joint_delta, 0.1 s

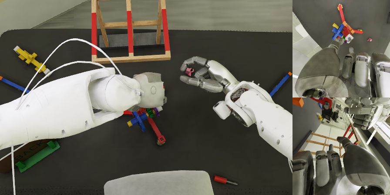R joints 72 -48 -2 83 -29 -2 13, 526 -67 197, 0 99 -14, -92 6 40, 25, tips -49 -74 197, -45 -105 196, -28 -73 100, -8 -77 94, 10 -85 84. L joints 126 -34 -39 105 -107 9 14, 432 42 212, 25 13 -96, 45 -89 0, 32, tips -51 72 195, -49 113 193, -28 77 99, -7 79 94, 11 85 83. Camera 170 35 1015, 32 1 -95, 2 -100 0

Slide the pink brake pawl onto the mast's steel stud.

R533510469487431461430503t500499500i500501500m500500500 L511500502510508517499503t500501500i500499500m500500500r500500500
